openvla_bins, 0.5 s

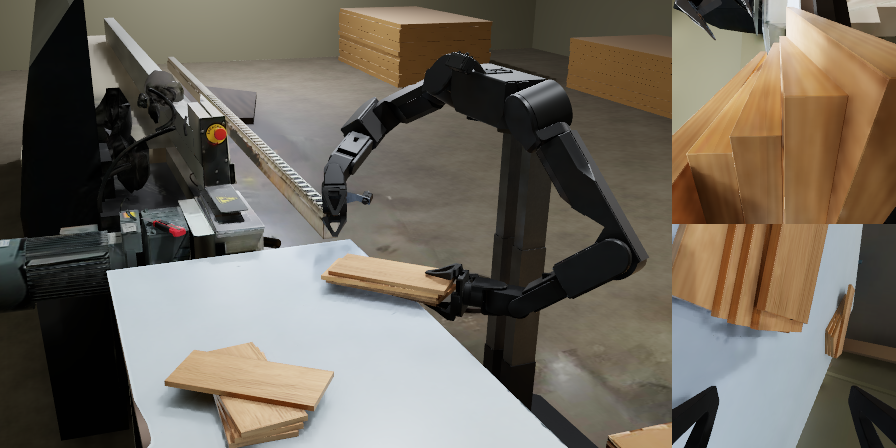R -3 -3 2099, 2 77 -64, 0 -64 -77, 84. L 233 159 1932, -92 -11 37, 2 95 32, 81. Camera 835, 0 -94 -34

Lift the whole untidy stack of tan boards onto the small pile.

128 128 128 127 128 128 212 126 128 129 127 126 128 192
